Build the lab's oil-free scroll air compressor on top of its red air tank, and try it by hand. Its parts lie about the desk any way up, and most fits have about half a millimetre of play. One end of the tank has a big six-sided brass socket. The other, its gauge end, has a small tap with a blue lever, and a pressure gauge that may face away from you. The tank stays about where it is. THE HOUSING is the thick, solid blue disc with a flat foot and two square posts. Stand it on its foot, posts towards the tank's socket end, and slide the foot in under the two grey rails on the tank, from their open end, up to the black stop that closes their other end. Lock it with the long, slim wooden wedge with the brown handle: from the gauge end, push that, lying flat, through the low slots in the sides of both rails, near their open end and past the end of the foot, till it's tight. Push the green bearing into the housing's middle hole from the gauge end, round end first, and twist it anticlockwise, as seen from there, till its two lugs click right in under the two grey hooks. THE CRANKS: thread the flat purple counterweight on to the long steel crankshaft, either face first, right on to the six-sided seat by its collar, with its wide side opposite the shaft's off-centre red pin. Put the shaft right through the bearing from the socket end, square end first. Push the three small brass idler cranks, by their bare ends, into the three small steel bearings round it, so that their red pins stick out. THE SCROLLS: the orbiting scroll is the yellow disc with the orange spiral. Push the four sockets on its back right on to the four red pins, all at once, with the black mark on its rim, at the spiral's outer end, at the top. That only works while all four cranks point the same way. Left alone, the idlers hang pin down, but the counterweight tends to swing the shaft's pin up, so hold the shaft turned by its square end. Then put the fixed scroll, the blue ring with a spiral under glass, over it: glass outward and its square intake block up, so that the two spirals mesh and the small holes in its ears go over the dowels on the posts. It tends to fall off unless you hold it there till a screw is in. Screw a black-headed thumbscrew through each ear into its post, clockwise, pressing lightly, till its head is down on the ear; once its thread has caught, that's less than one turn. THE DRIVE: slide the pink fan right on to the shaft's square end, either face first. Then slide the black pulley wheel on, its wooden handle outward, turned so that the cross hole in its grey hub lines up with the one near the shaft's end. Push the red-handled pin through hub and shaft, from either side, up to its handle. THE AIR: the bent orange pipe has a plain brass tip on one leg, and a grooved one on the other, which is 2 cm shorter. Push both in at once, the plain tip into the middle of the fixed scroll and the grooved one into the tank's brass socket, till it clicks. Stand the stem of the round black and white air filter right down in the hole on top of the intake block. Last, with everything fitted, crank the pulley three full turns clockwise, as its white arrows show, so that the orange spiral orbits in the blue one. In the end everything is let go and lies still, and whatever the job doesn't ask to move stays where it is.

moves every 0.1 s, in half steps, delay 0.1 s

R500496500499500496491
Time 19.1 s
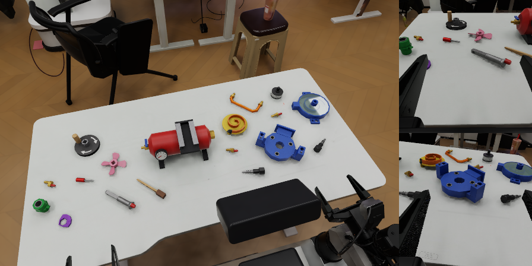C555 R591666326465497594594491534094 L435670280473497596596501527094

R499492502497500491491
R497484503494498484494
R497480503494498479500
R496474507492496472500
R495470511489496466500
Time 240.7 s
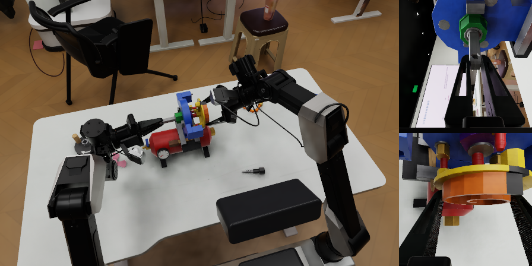C555 R502661379421561501474466590065 L470658370590498543501600501011

R501500498
hold
R502498492498496499490
R503496488498494499490
R502498492
hold
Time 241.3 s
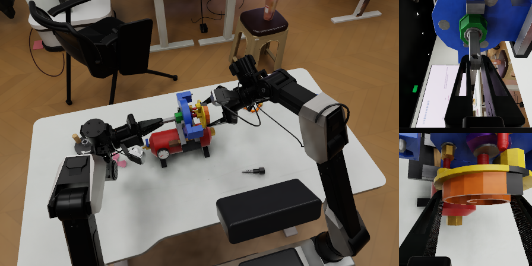C555 R502661378421562498472467590065 L470658370590498543501600501011

hold
hold
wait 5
R498502499
R496504499499500502490
R496504499
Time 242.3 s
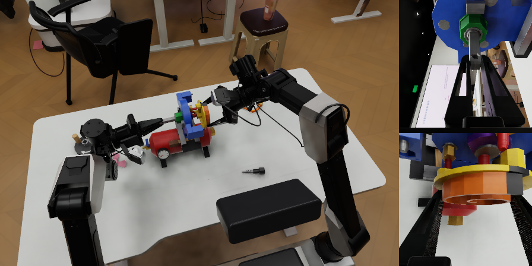C555 R502660378421562498472467590065 L470658370590498543501600501011

hold
hold
R496500499
R496500499
R496500499
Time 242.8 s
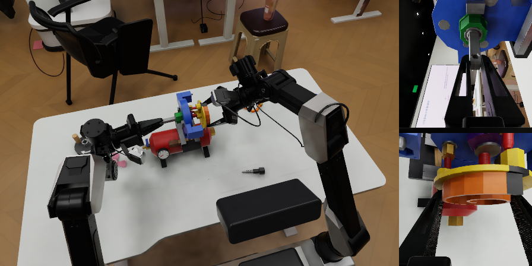C555 R502661378421561498472467590065 L470658370590498543501600501011

R494498498
R494498498
R495498496
R493498494
R493498494
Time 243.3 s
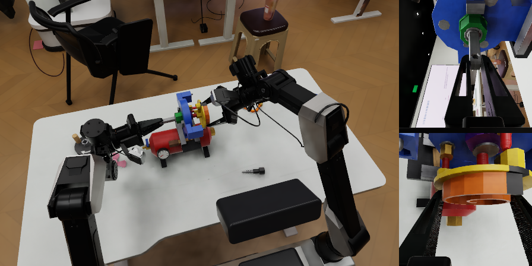C555 R502661378421561499473467590065 L470658370590498543501600501011

R492500493
R490498493
R488498492
R484496491
R480496490
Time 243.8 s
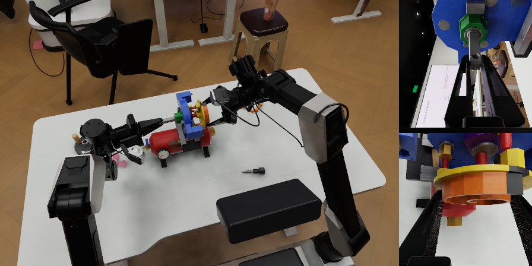C555 R502661378421562499473467591065 L470658370590498543501600501011

R479498487
R500500500500500500490
hold
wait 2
R502502501
R507502504
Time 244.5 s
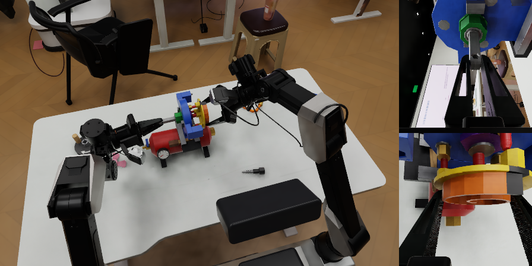C555 R502661379421562500474467591065 L470658370590498543501600501011

R506502502
R505502504
R505502504
R505500504
R505500504
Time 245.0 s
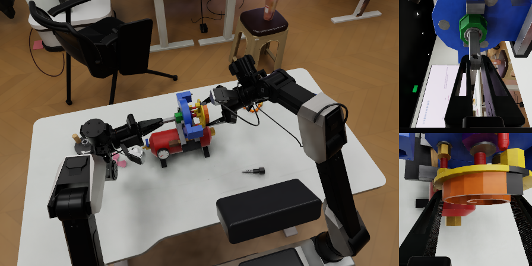C555 R502661379421562499474468591065 L470658370590498544501600501011

R505502504
R503502503
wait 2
R500500500
R501498496499498502490
R502498492499496502490
R502498494
R501496496
R501496498
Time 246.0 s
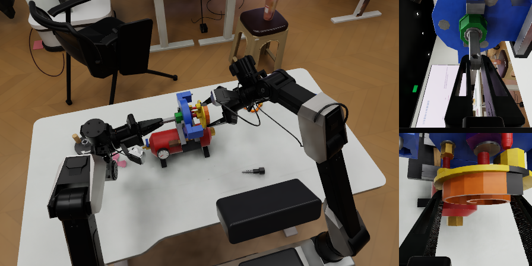C555 R502661378421561498472468591065 L470658370590498544501600501011

R501496498
hold
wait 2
R502500501
R502498499
R502496499
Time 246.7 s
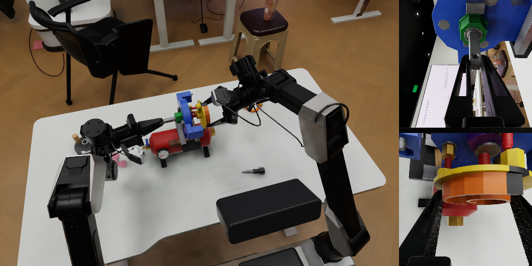C555 R503661378421561497472468590065 L470658370590498544501600501011

R502496501
hold
hold
hold
hold
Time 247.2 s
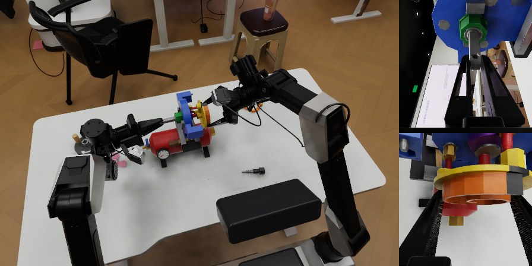C555 R503660377421561497472468590065 L470658370590498544501600501011

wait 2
R499500502
R498502501
R496502501
R496502499
R496502499
R496502499
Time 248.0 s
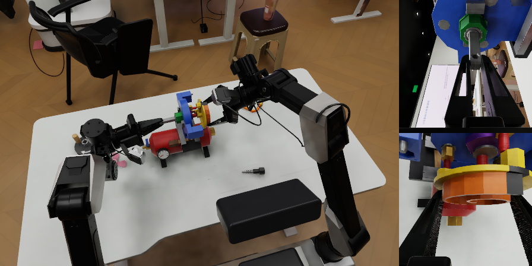C555 R503660378421561498472467590065 L470658370590498544501600501011

R496502499
R496502499
R496502499
R494502498
R495502496
R495500496
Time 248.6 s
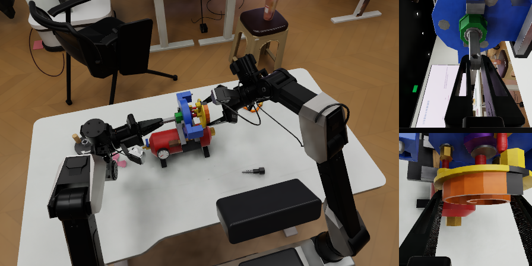C555 R502660378421561498473467590065 L470658370590498544501600501011

R493500496
R493500494
R492500493
R490500493
R484498491
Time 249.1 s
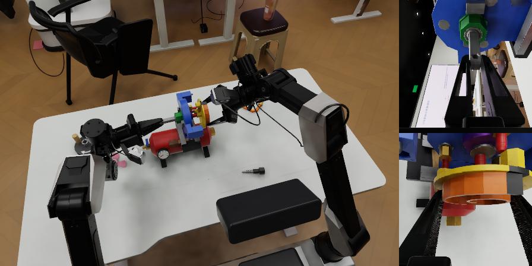C555 R502660378421561499473467591065 L470658370590498544501600501011

R478498489
R479498487
R500500500500500500490
R500500500
hold
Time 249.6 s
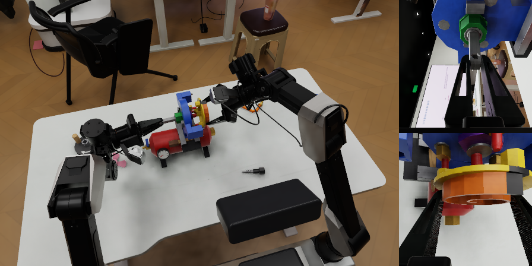C555 R502660379422562500474468591065 L470658370590498543501600501011

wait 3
R504500501
R510500503
R512500503
R508500502
R507498504
R506498502
R506498502
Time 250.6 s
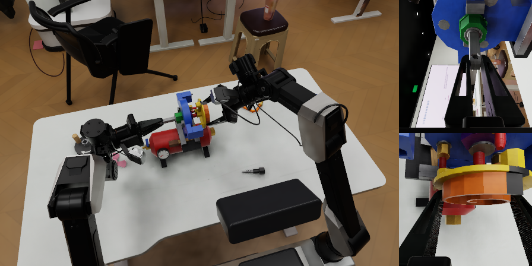C555 R502661379422562499473468591065 L470658370590498544501600501011

R505498504
R503496503
R503498503
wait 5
R498500493
R495500488499496502490
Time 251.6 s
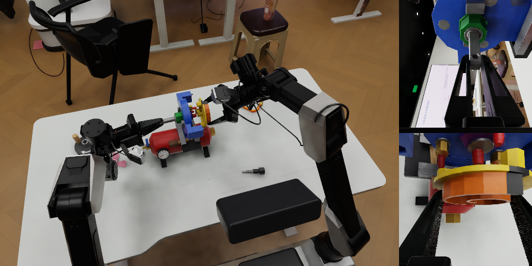C555 R503660379422562499474468591065 L470658370590498544501600501011

R496502486
R496504493
R497504495
R497502497
R497500497
